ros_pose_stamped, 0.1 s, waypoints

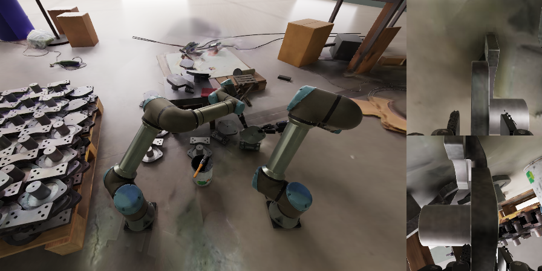R 491 -343 167, 5 97 -24, -91 14 38, 29. L 516 -246 189, -38 -45 -80, 92 -12 -37, 42. Camera -340 57 954, 71 -1 -71, -2 -100 0
right_pose: {position: {x: 0.4909, y: -0.3429, z: 0.1668}, orientation: {x: -0.417, y: 0.668, z: 0.506, w: 0.351}}
right_gripper: {position: 0.0285}
left_pose: {position: {x: 0.5164, y: -0.2455, z: 0.1891}, orientation: {x: 0.682, y: 0.662, z: -0.311, w: 0.030}}
left_gripper: {position: 0.0418}

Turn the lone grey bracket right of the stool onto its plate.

right_pose: {position: {x: 0.4907, y: -0.3429, z: 0.1664}, orientation: {x: -0.414, y: 0.670, z: 0.510, w: 0.347}}
right_gripper: {position: 0.0277}
left_pose: {position: {x: 0.5041, y: -0.2573, z: 0.1631}, orientation: {x: 0.681, y: 0.662, z: -0.312, w: 0.029}}
left_gripper: {position: 0.0371}
